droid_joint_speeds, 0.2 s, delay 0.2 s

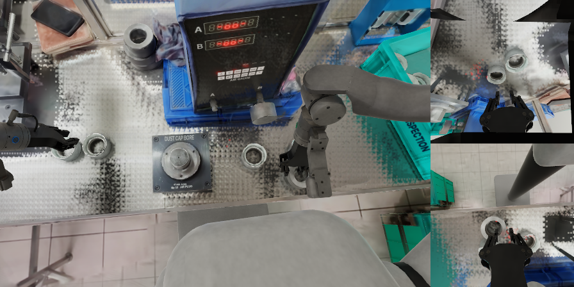R joints 119 45 -134 -118 16 -31 66, 222 -175 78, -37 2 -93, 5 100 1, 30. L joints -89 94 91 -105 140 -53 55, 374 398 108, 26 -24 -94, 67 74 0, 28. Camera 131 43 756, 27 -3 -96, -12 -99 0

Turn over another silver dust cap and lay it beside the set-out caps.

[-0.05, -0.05, 0.00, 0.02, -0.01, 0.03, -0.02, 1.00, 0.00, 0.00, 0.00, 0.00, 0.00, 0.00, 0.00, 0.61]
